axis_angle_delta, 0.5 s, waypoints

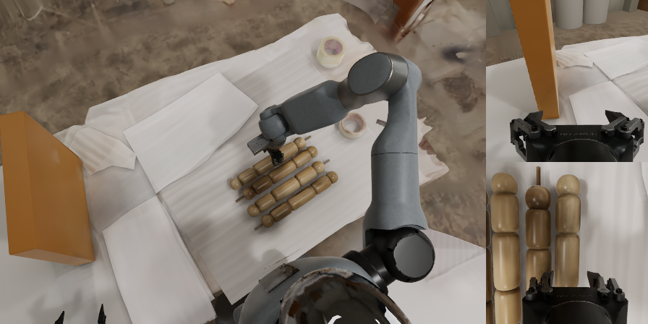R 417 -249 60, -1 0 -100, 100 0 -1, 57. L 305 462 233, 76 -31 -57, -40 -92 -3, 102. Camera 121 62 1306, 26 -17 -95, -55 -83 0

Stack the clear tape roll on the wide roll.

right position: -2.1 -6.7 4.6; rotation: 0.33 -0.08 -0.94 26.4; gripper: 7.7
